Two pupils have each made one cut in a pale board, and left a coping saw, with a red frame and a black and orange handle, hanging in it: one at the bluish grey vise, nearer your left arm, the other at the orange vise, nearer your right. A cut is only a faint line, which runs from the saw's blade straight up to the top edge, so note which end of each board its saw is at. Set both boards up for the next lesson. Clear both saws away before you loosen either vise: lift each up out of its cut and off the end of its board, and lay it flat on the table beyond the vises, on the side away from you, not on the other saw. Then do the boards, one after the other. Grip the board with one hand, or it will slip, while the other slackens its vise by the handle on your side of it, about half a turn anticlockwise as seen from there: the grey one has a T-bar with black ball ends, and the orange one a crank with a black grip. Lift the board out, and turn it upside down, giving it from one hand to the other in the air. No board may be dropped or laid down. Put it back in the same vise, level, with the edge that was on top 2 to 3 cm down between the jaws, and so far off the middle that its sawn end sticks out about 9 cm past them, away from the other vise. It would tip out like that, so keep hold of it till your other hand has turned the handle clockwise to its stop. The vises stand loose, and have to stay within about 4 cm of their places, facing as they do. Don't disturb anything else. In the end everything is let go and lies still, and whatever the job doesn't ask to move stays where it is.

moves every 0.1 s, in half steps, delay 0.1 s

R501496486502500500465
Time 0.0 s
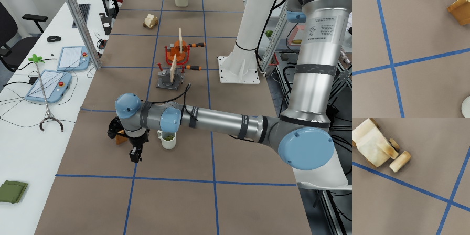C555 R479697719494599491465507594087 L464694345501600499525501597088

R503494474504502500465
R505484431508504497465
R510474397512506495490
R513464354516510494478
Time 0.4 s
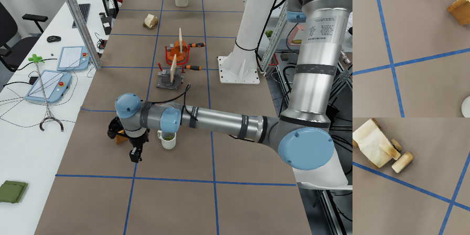C555 R479696715494600492466505594067 L464694345501600499525501597088

R518456321520512494493
R522454297521512494500
R527454284523512494500
R532460278523512494500
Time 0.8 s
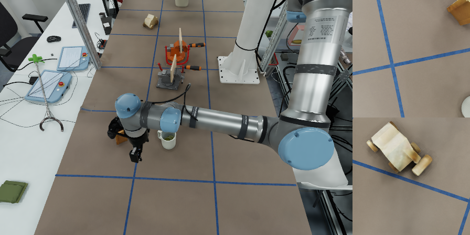C555 R481692696497600500470499596052 L464694345501600499525501597088

R536464273524512496500
R542470273524512498500
R545474272526512497500
R552480274526510499500
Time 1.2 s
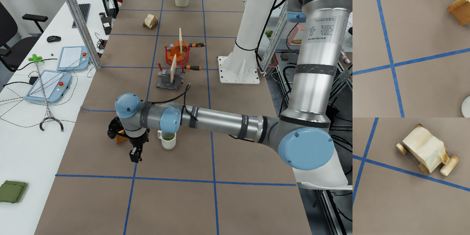C555 R485687669499599510475490596052 L464694345501600499525501597088

R558486275526510499500
R562490275524510502500
R566496276524510502500
R572500278524510504500
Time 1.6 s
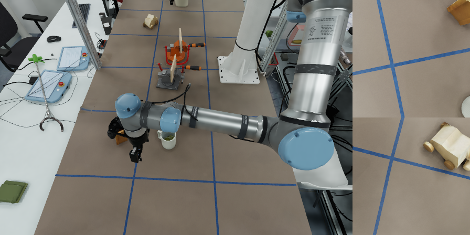C555 R491686642501598521480479596052 L464694345501600499525501597088

R576504279524508504500
R581510281522508504500
R585514282523508506500
R587520284523508506500
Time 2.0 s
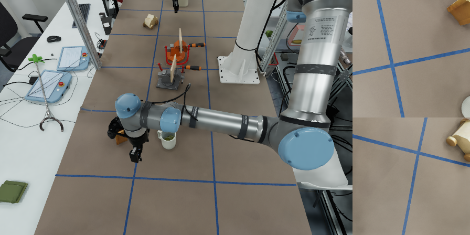C555 R499686615501595531484470594052 L464694345501600499525501597088

R591524286523508506500
R595528289523508508500
R600532291523506508500
R602536293521506510500
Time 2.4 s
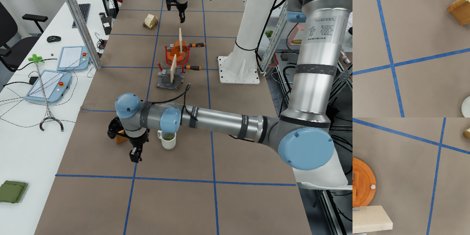C555 R510690589500592540488460591052 L464694345501600499525501597088

R606540294521506510500
R601542309519506510500
R597542321517506510500
R578534357513504509500
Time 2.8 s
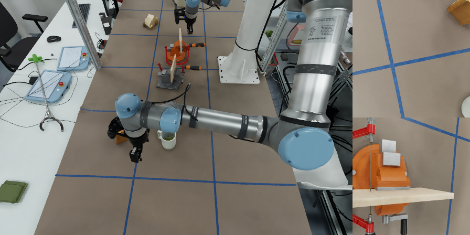C555 R522695565497588548492452587052 L464694345501600499525501597088

R561526389511502507500
R541516430506502503500
R524508457
R514504477
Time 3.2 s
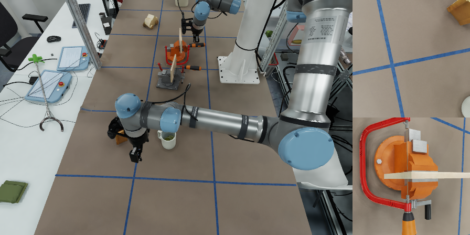C555 R530698551496585552495447585052 L464694345501600499525501597088

R507502487
R503500494
R502500496
hold
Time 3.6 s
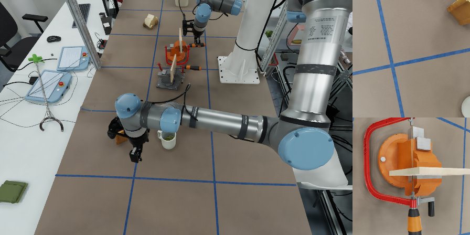C555 R531699549496585553495447585052 L464694345501600499525501597088

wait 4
R499508506
R499518510
R496544524500498500500
R494568537
R493588547500496500500
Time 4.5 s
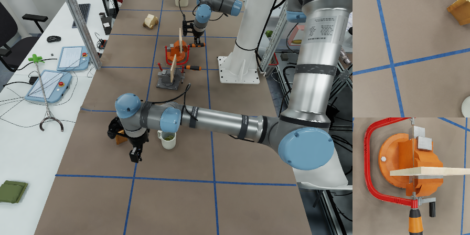C555 R531700550496585553495447585052 L464694345501600499525501597088

R493600553
R493598555
R493592553
R494576545
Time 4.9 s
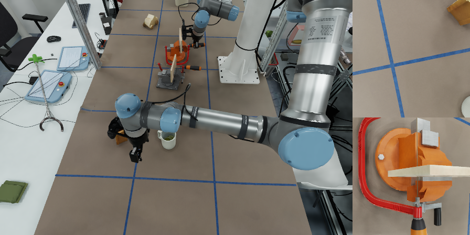C555 R530710554495585553494447585052 L464694345501600499525501597088

R496562539
R497542526
R498528518
R499516512
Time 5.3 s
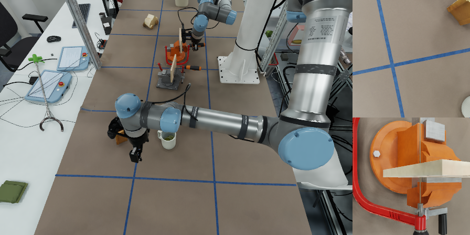C555 R529719559495585553494447585052 L464694345501600499525501597088

R499510508
R501506506
R500504504
hold
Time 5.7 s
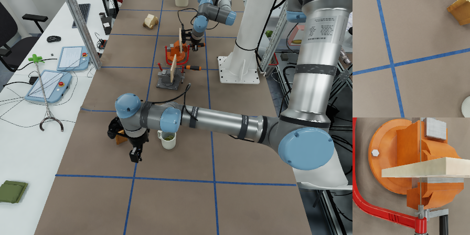C555 R529720560495585553494447585052 L464694345501600499525501597088

hold
hold
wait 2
R500498500500498500460
R500498500500498500460
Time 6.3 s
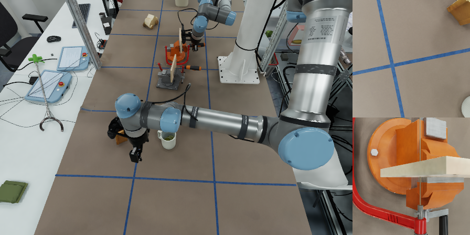C555 R529721561495585553494447585052 L464694345501600499525501597088

R500498500500498500460
hold
R500498498500500500460
R500500500500500500475
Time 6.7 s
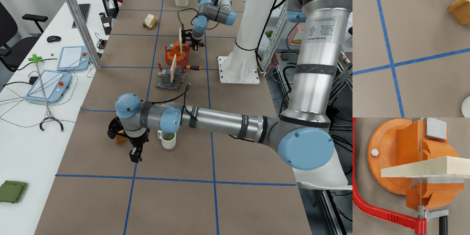C555 R529720561494585553493447584025 L464694345501600499525501597088

R500500500500500502476
R500500498500500502476
hold
hold
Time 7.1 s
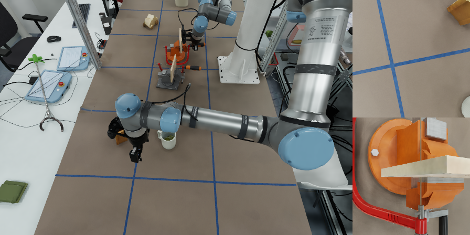C555 R529720561494585553493447584024 L464694345501600499525501597088

hold
hold
R500488500498500498490
R500476500494500499490
R500450498488502497490
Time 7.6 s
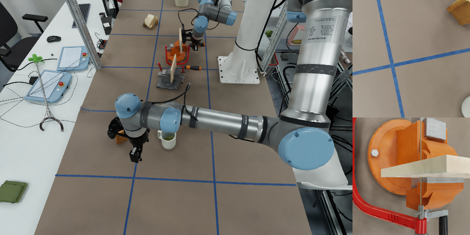C555 R529720561494585553493447584024 L464694345501600499525501597088

R500428500483502496490
R500412500480502496490
R500402500478502496490
R500396500476504496490
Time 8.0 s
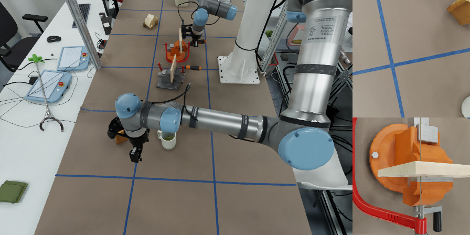C555 R530713560495588547493452588024 L464694345501600499525501597088

R500394500476504496490
R500400484480502496490
R503408468481502496490
R504426437488502497490
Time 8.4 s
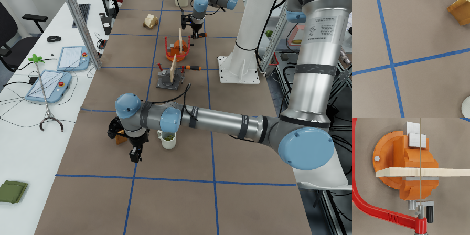C555 R530701559497592539494461592024 L464694345501600499525501597088

R505440411492500499490
R505456413
R504470421
R504482443
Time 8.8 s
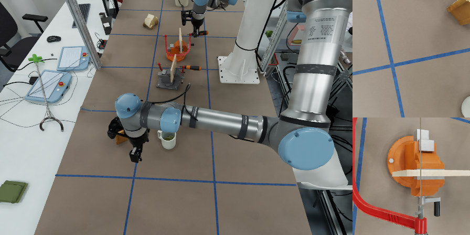C555 R530693551498594535494465594024 L464694345501600499525501597088

R503488466
R502494480
R501498490
R500498496
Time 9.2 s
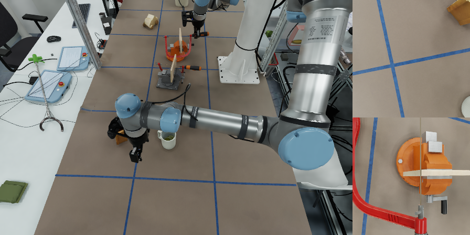C555 R531691546498594535494465594024 L464694345501600499525501597088

R500500498
hold
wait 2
R489498507494502499490 L503498514498500500465
R477496514488502499490 L509498525498500500465
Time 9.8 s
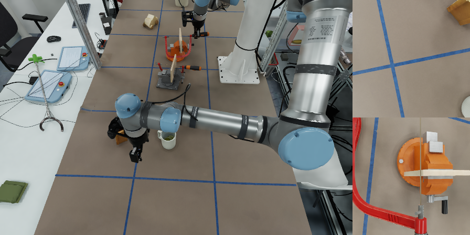C555 R531691545498594535494465594024 L464694345502600499525501597088

R442490538472506499490 L521494564494500503465
R411484559458508498490 L534490595492498503490
R373482581441510498490 L548486638488498503476
R345480598431510497490 L557482669484498504490
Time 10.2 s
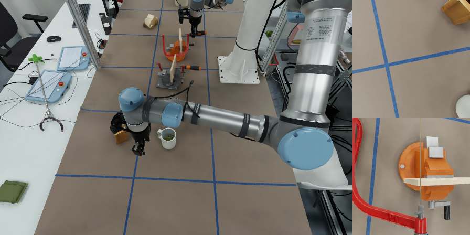C555 R525690548499597525495475597024 L466694352501600497525503597058

R322488604425512497490 L565480690482498504500
R310496610423510498490 L571480702480498506500
R301516604428510499490 L573482708480498506500
R299536601432510499490 L574484712480498506500
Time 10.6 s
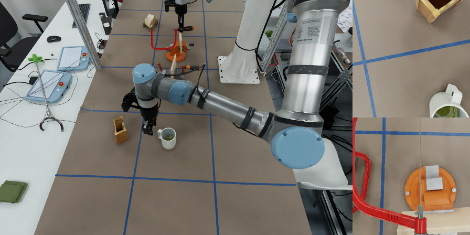C555 R505690559501600495500505600024 L473692373500599490524510597053

R300562590442508500490 L574488716480498506500
R303582582450508499490 L574490716480498506500
R310606569462506498490 L574492716480498506500
R317624557470504499490 L576494715480498506500
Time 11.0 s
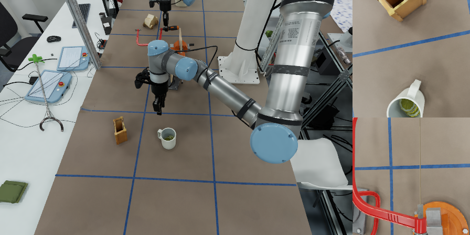C555 R480696569501595470504530595024 L482690399498598481522519596053

R327642541480504498490 L576498715482498506500
R336652527486502499490 L576500715483498508500
R351658515490502501490 L576504715483498508500
R362660508 L576506715481496508500
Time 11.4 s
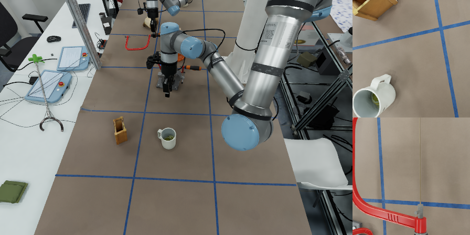C555 R459713574501592461506539592024 L491690425496596473521527594053

R396656502 L576510715480496506500
R426650501 L576512715480496506500
R458626500 L574516714480498506500
R480604500 L574518714480498506500
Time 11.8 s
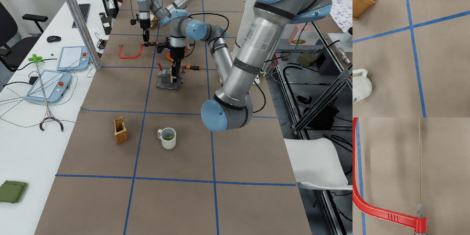C555 R445732575500591459506541591024 L499692451494594466519535592053

R492570499 L574522716480498506500
R496542500 L576524715480498506500
R500524498 L576528715480498506500
R500512498 L576530714480498506500
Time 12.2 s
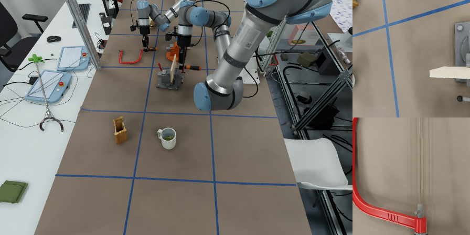C555 R443742575500591459506541591024 L508695477492590458517543589053

R500506500 L570528700482498506500
L565528686484498506500
L551522650486498503500
L540516617490498503500
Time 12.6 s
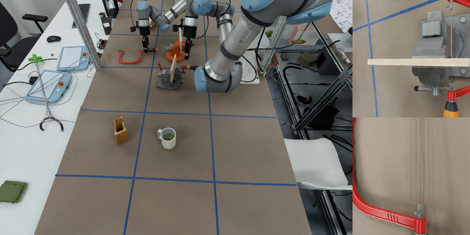C555 R443743575500591458506541591024 L516699501490587451515550585053

L526510576494500501500
L517504547
L509502525
L505500514
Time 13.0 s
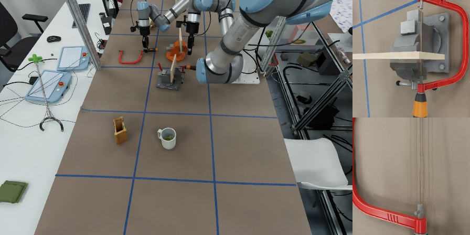C555 R443743575500591458506541591024 L520700512490585448515553584053

L503500508
L500498504
hold
hold
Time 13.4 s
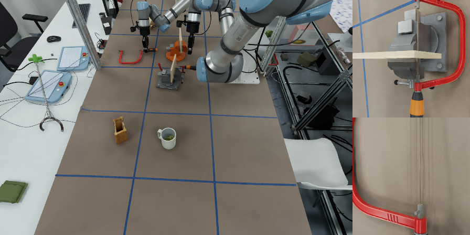C555 R443743575500591458506541591024 L521700513490585448515553584053

hold
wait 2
R500500500500500500514 L499510494
R500500500500500500514 L499518488
R500490504500500500514 L497542474
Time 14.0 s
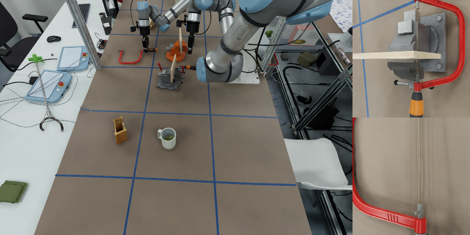C555 R443743575500591458506541591024 L521700513490585448515553584053

R501480506500500500514 L494564460
R500448518500500500511 L493582450
R499420528 L492592444500502502500
R497382532 L492592444
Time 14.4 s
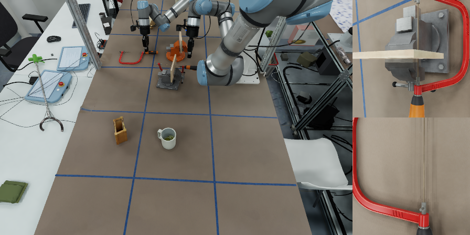C555 R443741575500591458506541591038 L520706509490585448515553584053

R497354532 L493588446
R499330526 L493572454
R500314518 L494560462
R501320512 L497540474
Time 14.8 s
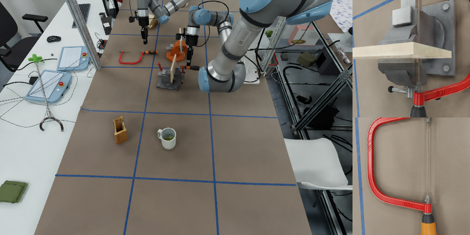C555 R443725579500591458506541591038 L519716503489585449515553584053

R501330508 L498526482
R501364506 L499516488
R500396504 L499510492
R500432504 L500506496
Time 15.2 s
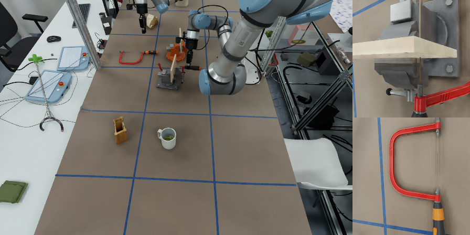C555 R443705579500591458506541591038 L519720501489585449515553584053

R500460502 L500504496
R498478502
R498490502
R498494502
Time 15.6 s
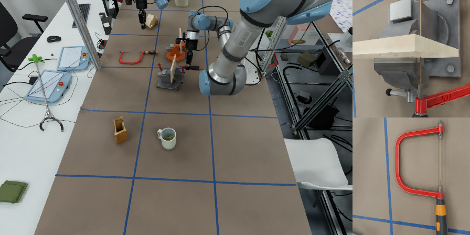C555 R443698580500591458506541591038 L519721500489585448515553584053

R498496502
hold
hold
hold
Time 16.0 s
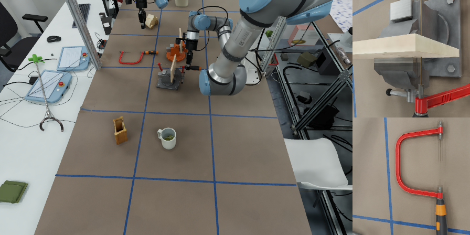C555 R443698580500591458506541591038 L519721500489585448515553584053

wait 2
L500498502500500500460
L500498502500500500460
L500498502500500500460
hold
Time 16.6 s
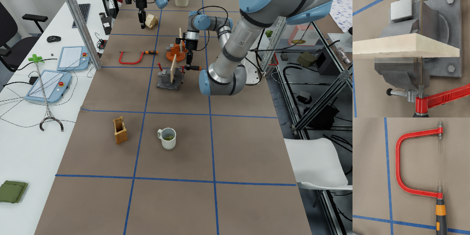C555 R443698580500591458506541591038 L519721500489585448515553583053

L500500502500500500460
L500500500500500500472
L500502500500500500476
L500502500500500500476
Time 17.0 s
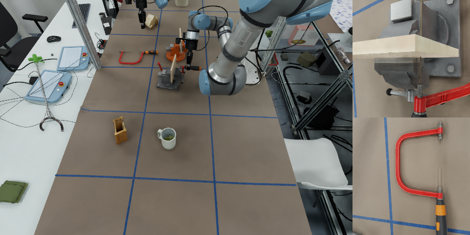C555 R443698580500591458506542591038 L519721500489585448515553584025

L500502500500500500476
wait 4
L502488500502500500490
L502476500506500497490
L502450500512498497490
L500428500516498496490
L498412500520498496490
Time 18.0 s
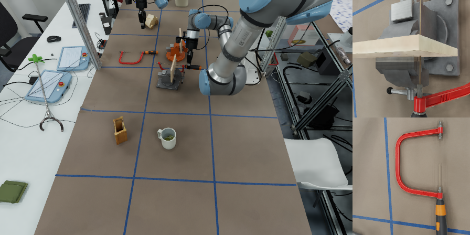C555 R443698580500591458506541591038 L519718501489586450515551585025

L498400500521498494490
L498396500523498494490
L500392500523498494490
L502400516521498494490
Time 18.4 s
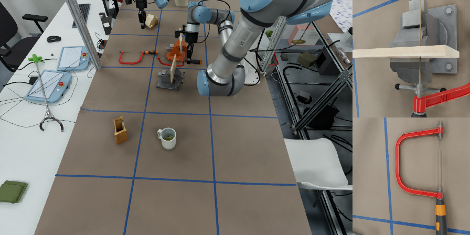C555 R443698580500591458506541591038 L519707501492590458516543589025

L505408534518500496490
L510424561512500497490
L515438587508500499490
L515454587
